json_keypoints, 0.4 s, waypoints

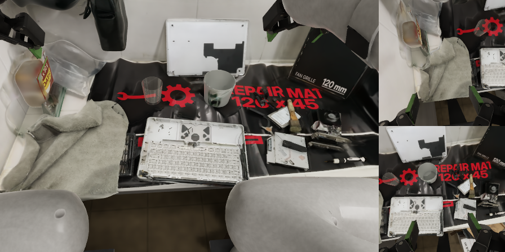R 350 -279 405, 50 -2 -87, -2 -100 1, 87. L 345 269 371, 43 -1 -90, -2 -100 0, 87. Camera -125 -5 694, 64 -11 -76, -10 -99 6
{"right": {"points": [289.4, -277.3, 509.1, 350.7, -225.7, 405.0, 348.3, -332.9, 405.6]}, "left": {"points": [293.8, 269.8, 479.2, 343.8, 215.3, 370.6, 346.2, 322.7, 370.9]}}

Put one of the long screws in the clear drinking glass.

{"right": {"points": [292.1, -251.3, 473.4, 352.9, -221.2, 369.4, 351.5, -285.4, 369.8]}}
